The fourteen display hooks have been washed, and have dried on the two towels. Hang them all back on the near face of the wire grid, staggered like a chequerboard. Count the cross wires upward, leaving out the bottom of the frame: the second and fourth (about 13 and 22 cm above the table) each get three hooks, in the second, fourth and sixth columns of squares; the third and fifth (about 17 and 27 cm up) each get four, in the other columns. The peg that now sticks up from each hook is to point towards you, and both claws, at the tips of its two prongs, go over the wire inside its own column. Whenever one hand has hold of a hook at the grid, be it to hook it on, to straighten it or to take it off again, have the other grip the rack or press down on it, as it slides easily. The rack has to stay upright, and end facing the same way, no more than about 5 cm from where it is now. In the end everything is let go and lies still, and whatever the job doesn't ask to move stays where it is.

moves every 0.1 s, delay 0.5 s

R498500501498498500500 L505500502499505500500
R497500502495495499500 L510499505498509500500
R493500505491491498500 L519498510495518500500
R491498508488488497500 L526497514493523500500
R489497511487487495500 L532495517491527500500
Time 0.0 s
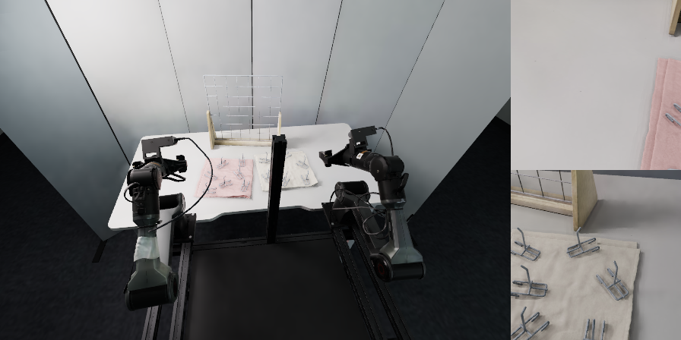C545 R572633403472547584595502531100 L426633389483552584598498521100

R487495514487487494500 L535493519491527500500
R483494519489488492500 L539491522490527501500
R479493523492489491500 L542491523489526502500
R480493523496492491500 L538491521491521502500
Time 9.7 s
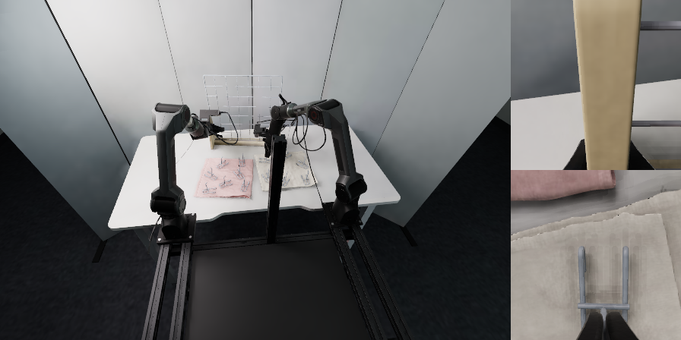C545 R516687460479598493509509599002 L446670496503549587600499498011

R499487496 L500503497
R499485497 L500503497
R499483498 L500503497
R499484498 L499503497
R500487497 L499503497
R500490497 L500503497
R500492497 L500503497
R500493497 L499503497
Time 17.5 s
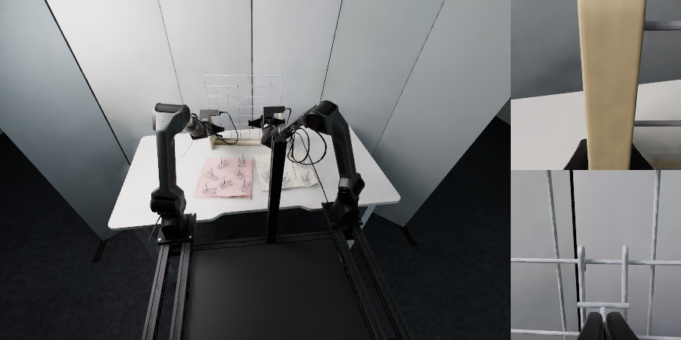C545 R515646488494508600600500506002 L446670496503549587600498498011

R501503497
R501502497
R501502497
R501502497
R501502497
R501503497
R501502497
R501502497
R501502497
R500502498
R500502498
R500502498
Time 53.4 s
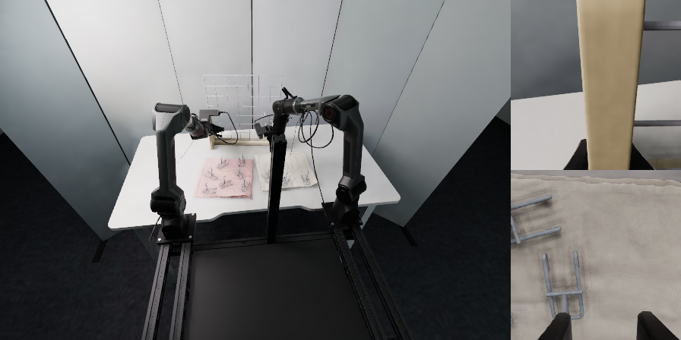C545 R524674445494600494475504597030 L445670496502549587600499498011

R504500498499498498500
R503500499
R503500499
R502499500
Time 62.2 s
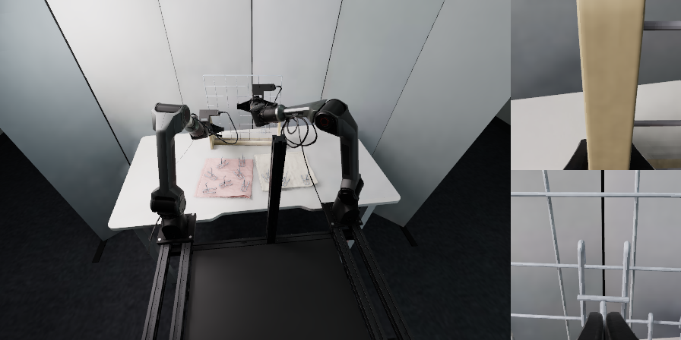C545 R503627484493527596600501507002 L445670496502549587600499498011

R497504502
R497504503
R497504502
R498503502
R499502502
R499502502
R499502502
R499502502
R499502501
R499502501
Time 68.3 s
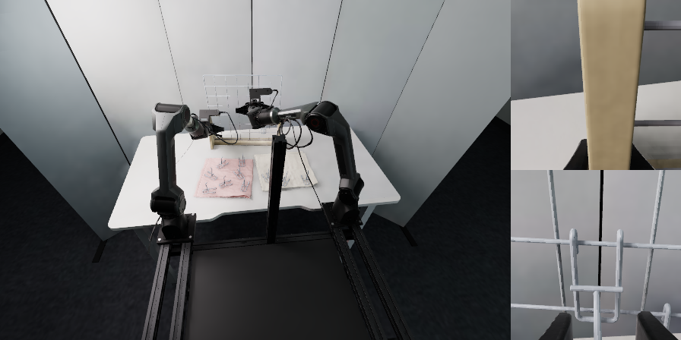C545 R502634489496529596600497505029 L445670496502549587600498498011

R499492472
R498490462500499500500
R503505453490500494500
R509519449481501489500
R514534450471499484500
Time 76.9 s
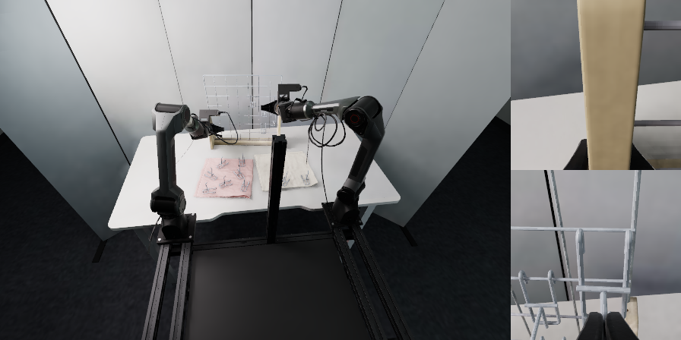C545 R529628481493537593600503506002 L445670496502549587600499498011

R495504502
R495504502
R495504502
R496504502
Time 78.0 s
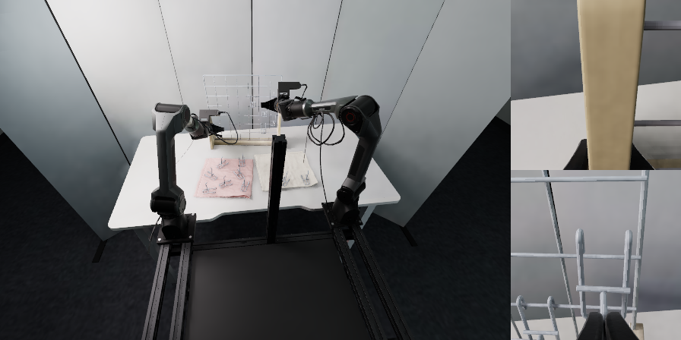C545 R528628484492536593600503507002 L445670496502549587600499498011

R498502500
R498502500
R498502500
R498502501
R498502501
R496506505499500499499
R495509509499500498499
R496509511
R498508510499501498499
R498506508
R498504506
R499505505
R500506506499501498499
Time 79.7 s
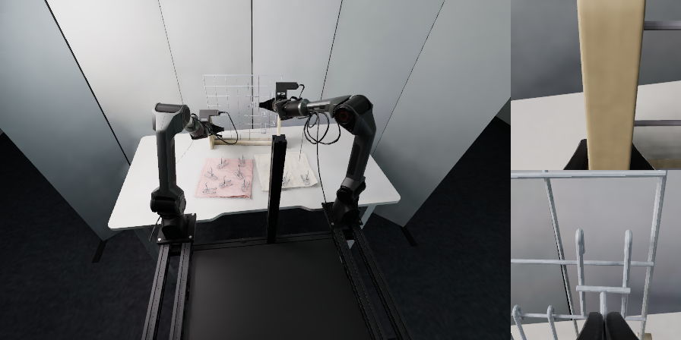C545 R527631488494537593600503506002 L445670496502549587600499498011

R502518498497499495499
R502518498497499496499
R502511498498500497499
R501503498499500498499
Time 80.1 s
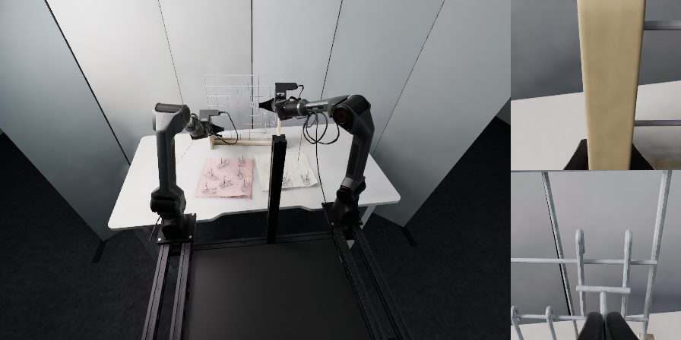C545 R526632489494537593600502505002 L445670496502549587600498498011

R501504498
R501504498
R501504498
R501504498
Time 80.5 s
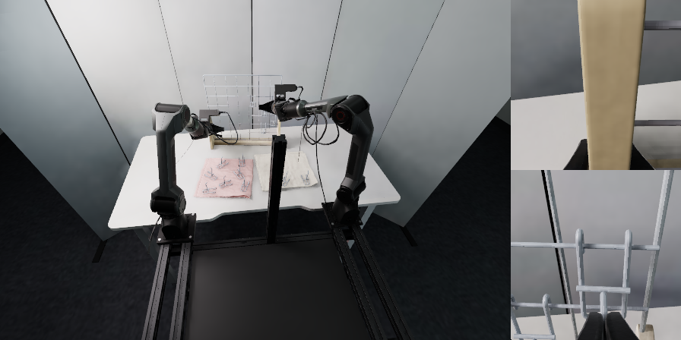C545 R526634489495538592600501506002 L445670496502549587600498498011

R501504498
R501504498
R501504498
R501504498
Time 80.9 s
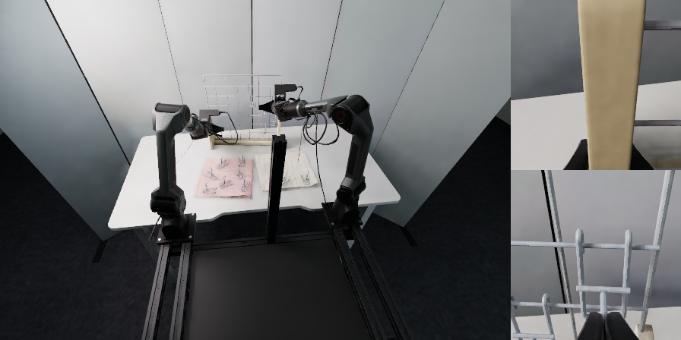C545 R527634489495539592600500506002 L445670496502549587600498498011

R501503499
R501503499
R501503499
R502503499
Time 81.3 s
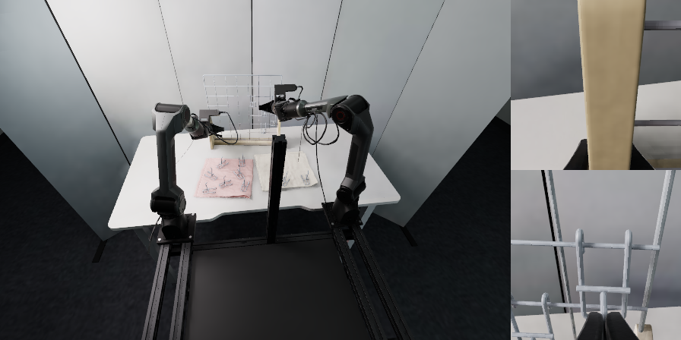C545 R527634489495539592600499506002 L445670496502549587600498498011

R502503499
R502503499
R501503499
R501503499
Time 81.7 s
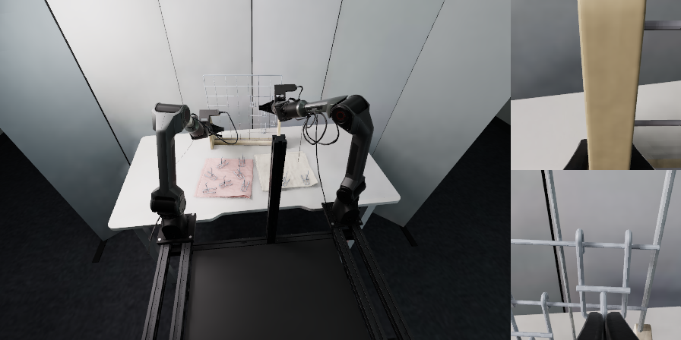C545 R527634489495539592600499506002 L445670496502549587600498498011

R501503499
R502503499500500500529
R502503499500500500529
R501501500500500501519
R499497501
R499496501
R498496501
R498496501
R498495493
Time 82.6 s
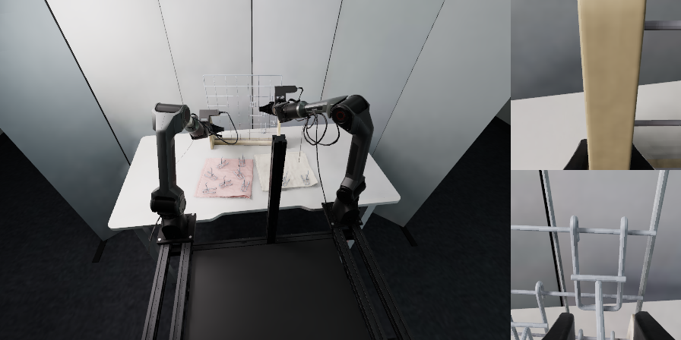C545 R527636488495540591600499505029 L445670496502549587600498498011

R498494486
R499492473501500500500
R499489463500500500500
R510502454493500494500
R520515450486501488500
R528530451478500483500
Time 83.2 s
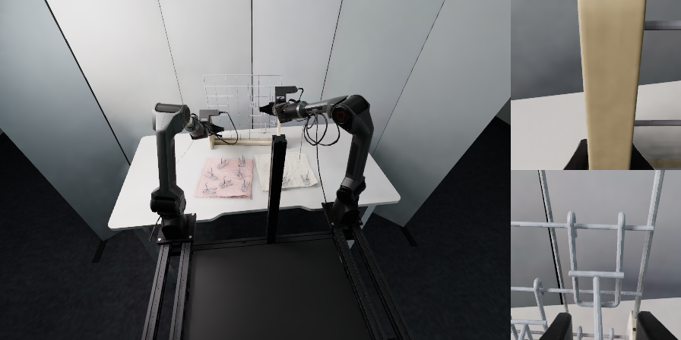C545 R528636487496541591600499505029 L445670496502549587600498498011

R532537453473499482500
R533540453468497484500
R533541453466496486500
R534541453464495489500
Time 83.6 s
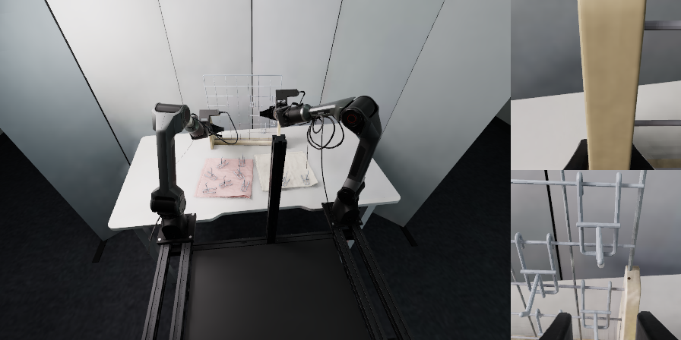C545 R530637473498547588600494505029 L445670496502549587600498498011

R534541453463495492500
R533540453462496498500
R531540454461498502500
R527535459464500507500
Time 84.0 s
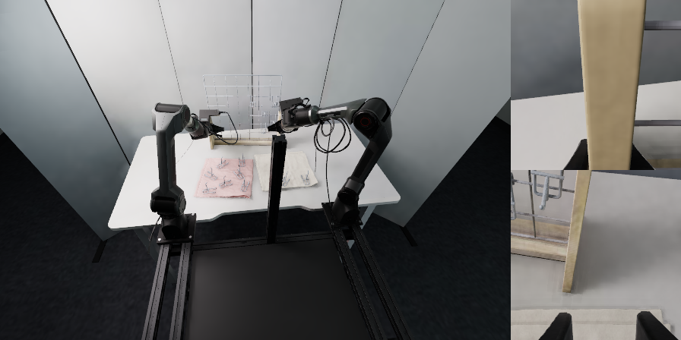C545 R540650456508573567597479511029 L445670496502549587600498498011

R523530464468502509500
R517525472474504510500
R514522477479504510500
R510516484485504508500
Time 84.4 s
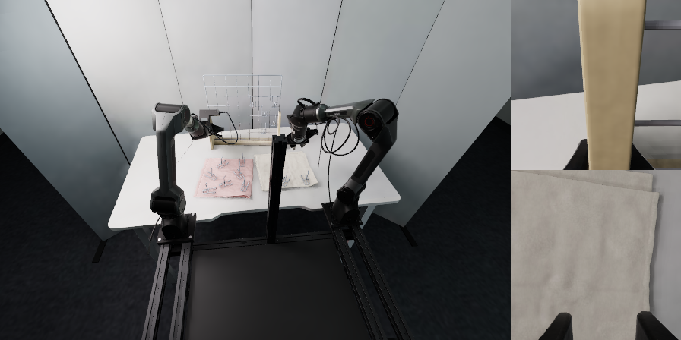C545 R552664441512595530596481522029 L445670496502549587600498498011

R508512489489504506500
R504507495494502504500
R502505498497501502500
R501503501
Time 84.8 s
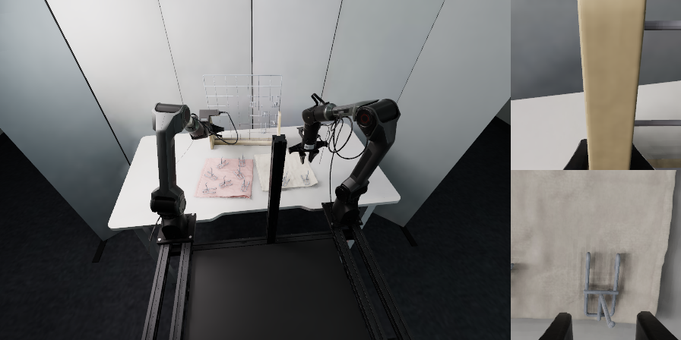C545 R559673430502600497598499521029 L445670496502549587600498498011

R502503501
R502502502
R502502502
R502502502
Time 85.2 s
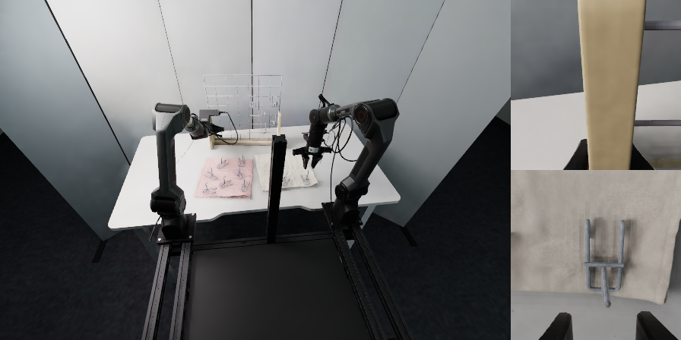C545 R561675427495599488598507517029 L445670496502549587600498498011

R502502502
R501502502
R502502502
R501502502
R501501502
R501501502
R501501502
R501501502
R501501502
R501501502
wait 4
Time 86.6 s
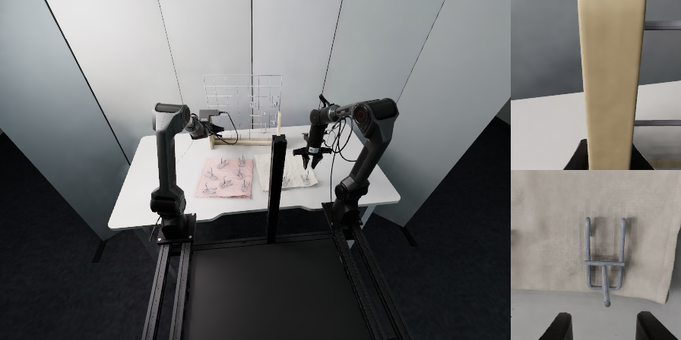C545 R561676426495599487598507517029 L445670496502549587600498498011

R499510500
R499520499
R500527497501500501500
R499529497
R499520498
R498515499
R498513499
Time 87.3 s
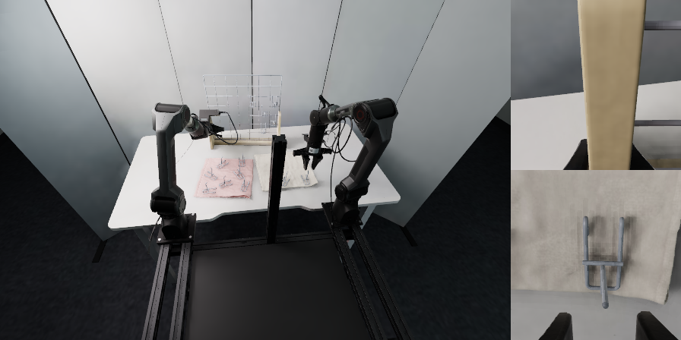C545 R561678426496599486598507517029 L445670496502549587600498498011

R498508499
R498503499
R499500499500500501471
R499500499500500501471
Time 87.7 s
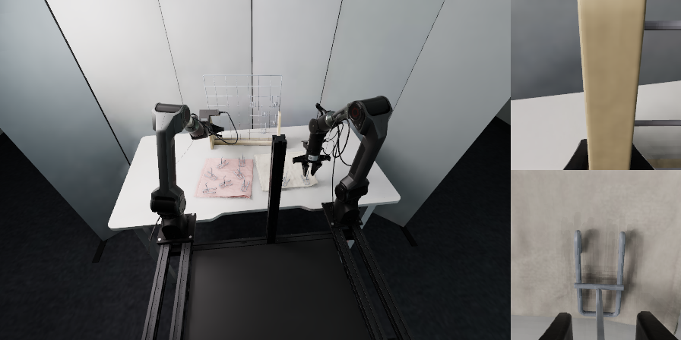C545 R562685425496599487598507518029 L445670496502549587600498498011

R499500499500500501485
hold
hold
hold
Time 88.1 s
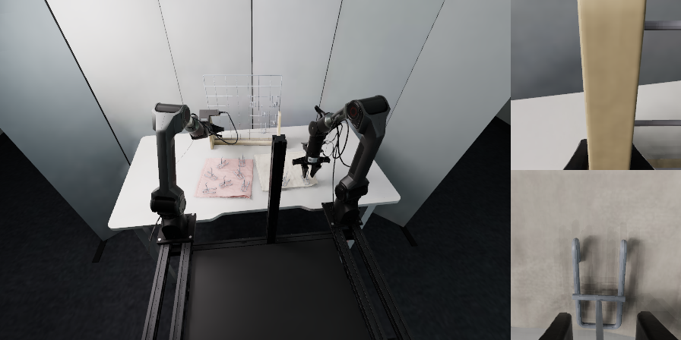C545 R561687425495599487598507517016 L445670496502549587600498498011

R499489499
R499478500
R499480501
R500486501
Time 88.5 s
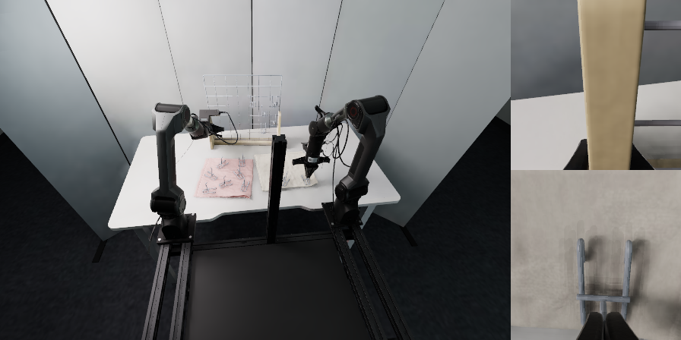C545 R561687425495599487598508518002 L445670496502549587600498498011

R500493501
R499494501
R499495502
R499495502
R499495502
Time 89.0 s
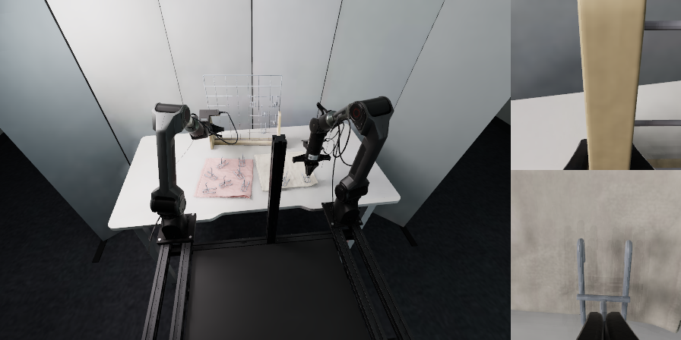C545 R561683425494599487598508518002 L445670496502549587600498498011

R499495502
R499495502
R499496502
R500498501
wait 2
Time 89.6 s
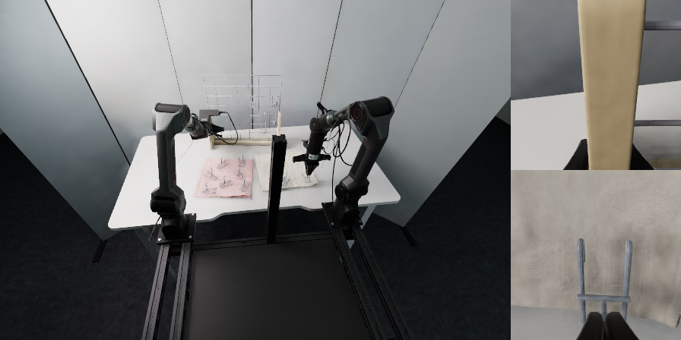C545 R561683425494599486598508518002 L445670496502549587600498498011

hold
R499492501
R499484501501500501499
R490477507507500506499
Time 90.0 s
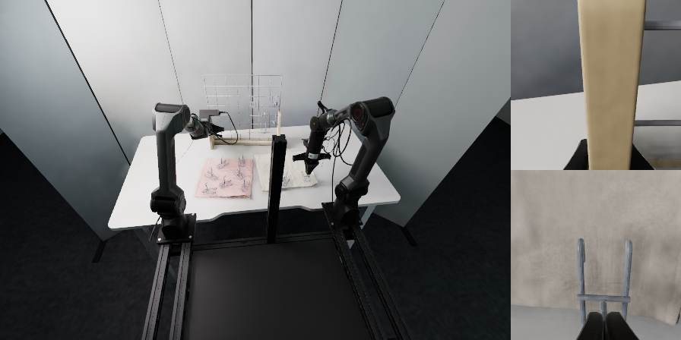C545 R561682425494599487598508517002 L445670496502549587600498498011

R481475512512500512499
R465479524520500519499
R453485534526500524499
R445490542531499524499
R442491544532498521499
R441491545533499516499
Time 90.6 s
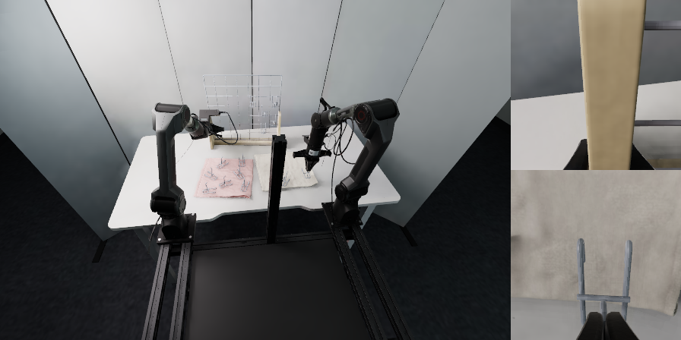C545 R559676427489599492598512517002 L445670496502549587600498498011

R442492545532500512499
R444494545531502506499
R447495545531504501499
R447492547532507496499
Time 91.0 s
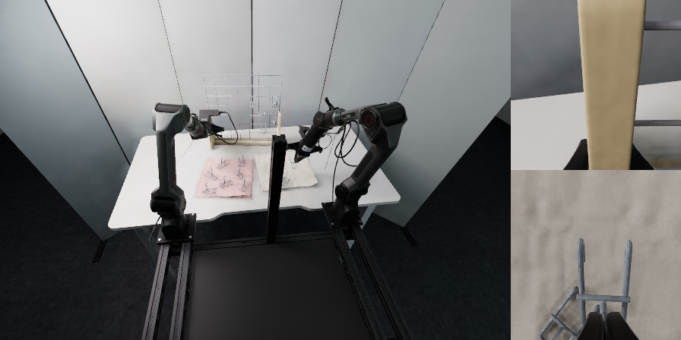C545 R543671438464591521592531524002 L445670496502549587600498498011

R447489549533509493499
R449489548532514490499
R452490547530519489499
R458490543526521491499
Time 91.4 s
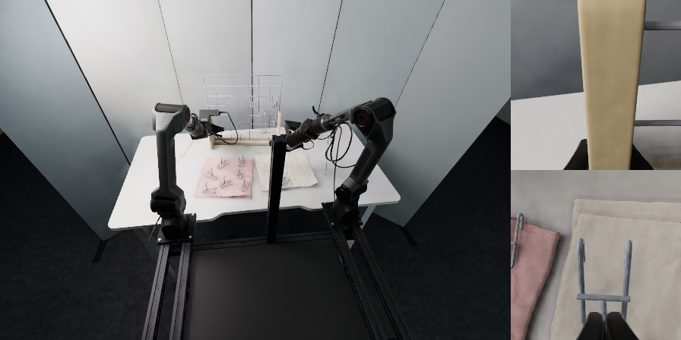C545 R523670451455575548588531535002 L445670496502549587600498498011

R465491539523521493499
R476494535517519494499
R484497532513517494499
R495500527508511495499
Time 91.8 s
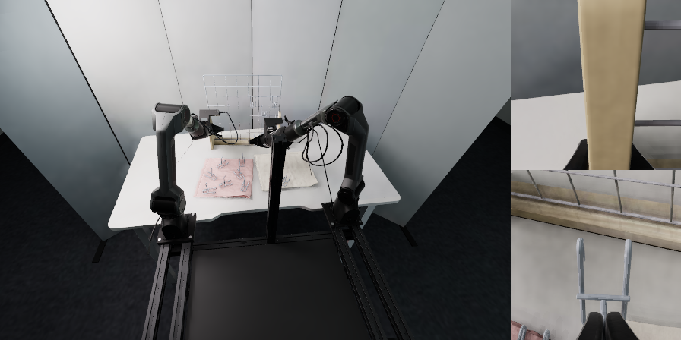C545 R503667467466556576594512533002 L445670496502549587600498498011

R501501522504507496499
R504502513502504497499
R506501508502503497499
R506501504502502497499
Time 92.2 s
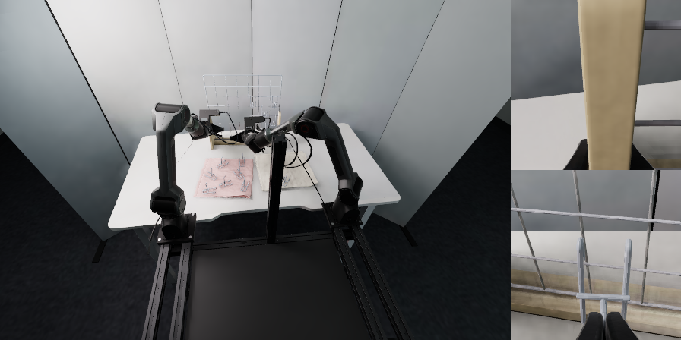C545 R490665478485540590599503515002 L445670496502549587600498498011

R505501503501502497499
R505501503501502498499
R505501503501502498499
R505502503501502498499
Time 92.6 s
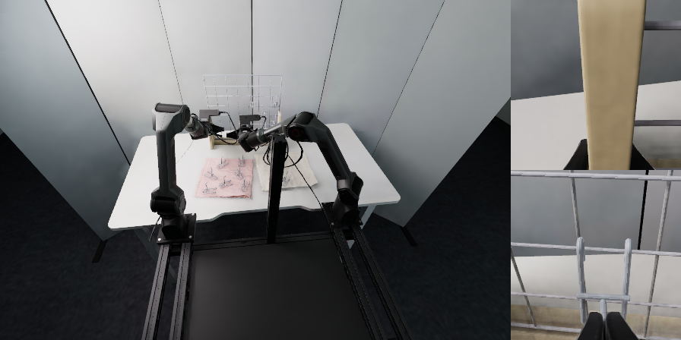C545 R489665483489538592599501511002 L445670496502549587600498498011

R505502503501502498499
R505502503502501498499
R505501503502501498499
R505502502501502498499
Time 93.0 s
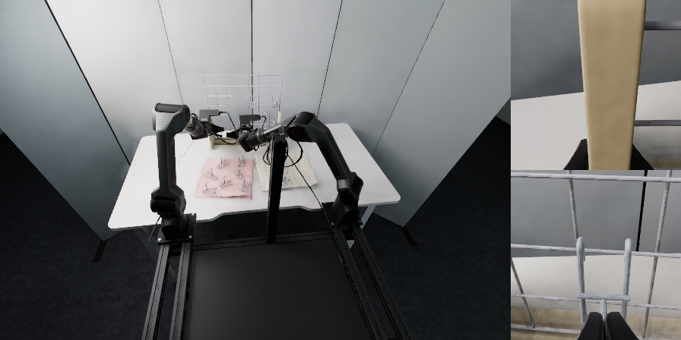C545 R489665483490538592599501511002 L445670496502549587600498498011

R505502502501502497499
R505502502501501497499
R505504508501502498499
R505506515501502498499
R505507516501503498499
R504506514
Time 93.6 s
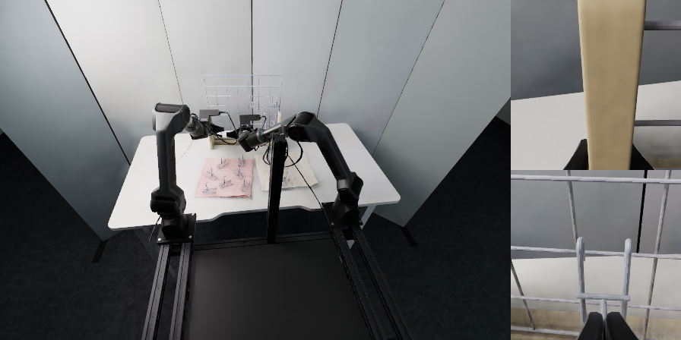C545 R489665483490538592599501511002 L445670496502549587600498498011

R502505509
R502505506
R502506506500501499499
R502507507
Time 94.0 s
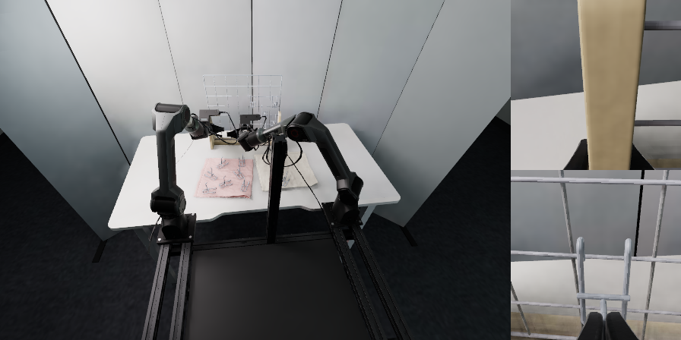C545 R490666486491537592600501509002 L445670496502549587600498498011

R502510506
R502513503500501497499
R502511502500501497499
R502510501500500497499
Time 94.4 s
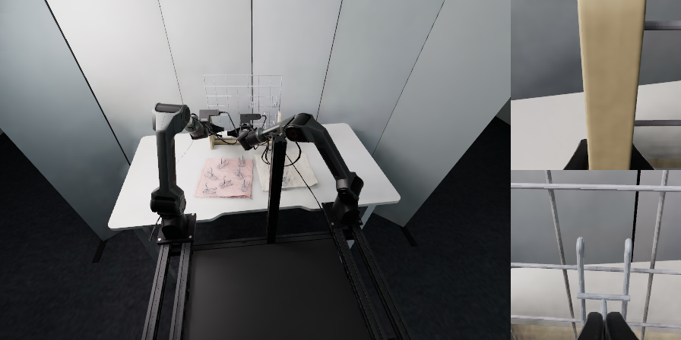C545 R490666488492537593600501508002 L445670496502549587600498498011

R502509500500500497499
R502510500500500497499
R502507499
R502503499
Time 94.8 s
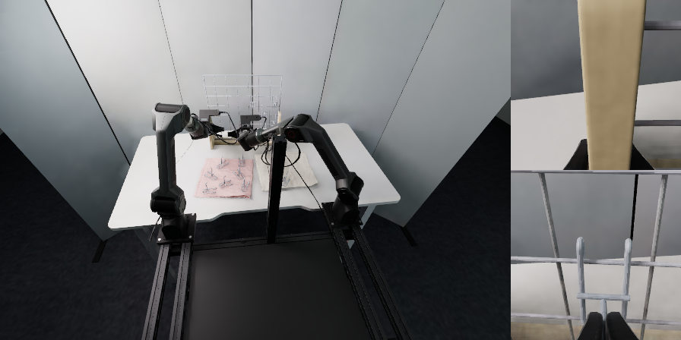C545 R490670489493538592600501508002 L445670496502549587600498498011

R502503499
R502503499
R502504499
R502504499
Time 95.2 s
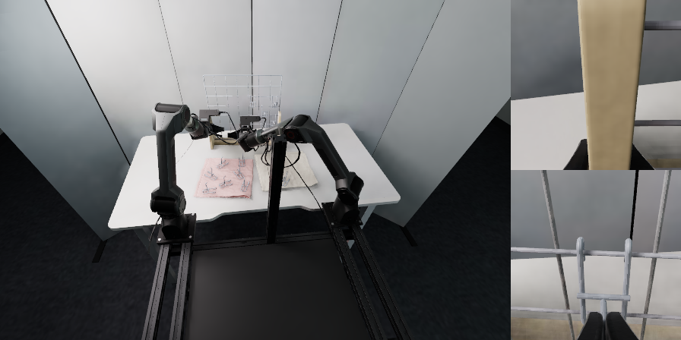C545 R490670489493538592600500508002 L445670496502549587600498498011

R502503499
R503503499
R503503499
R503504499
R503503499
R503504499
R503503500
R503503500
R503504499
R502503499500500498529
R503503499500500498529
R503504499500500498519
R502504499
R502503499
R502502499
R502503499
R502501492
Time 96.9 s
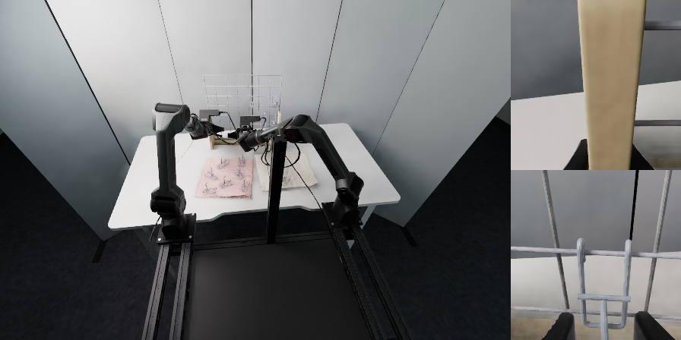C545 R490670489493538592600500508029 L445670496502549587600498498011

R502500484
R502497472
R501492461
R510491452495496506500
R520492447489490511500
R528496452481487519500
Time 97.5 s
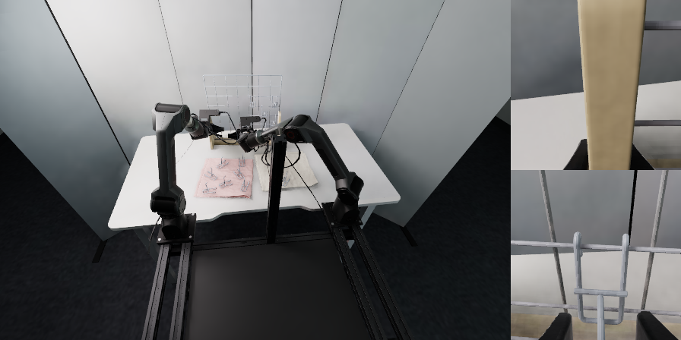C545 R491671488493539592600498508029 L445670496502549587600498498011

R530499460475485523500
R531502464471488524500
R533504464468491524500
R534505462466495521500
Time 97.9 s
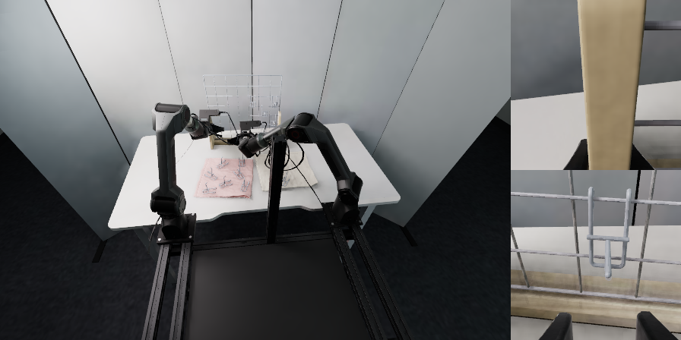C545 R493669473487544589599503513029 L445670496502549587600498498011

R535505460463498518500
R532504462465499513500
R525504471473501507500
R528505469471503504500
